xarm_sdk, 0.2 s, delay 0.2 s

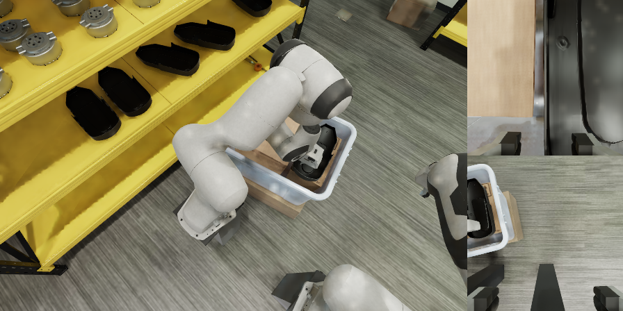R 332 -246 730, 0 1 -100, -1 -100 -1, 78. L 404 154 290, 0 -1 -100, 20 -98 1, 40. Camera -146 26 1377, 31 29 -91, 68 -73 0
right.set_servo_cartesian([331.7, -246.5, 730.4, -179.6, 0.0, -0.6])
right.set_gripper_position(848)
left.set_servo_cartesian([404.1, 154.0, 290.1, 179.4, 0.1, 11.5])
left.set_gripper_position(431)

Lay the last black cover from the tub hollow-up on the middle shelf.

left.set_servo_cartesian([404.3, 153.3, 285.8, 178.8, 0.1, 11.0])
left.set_gripper_position(432)
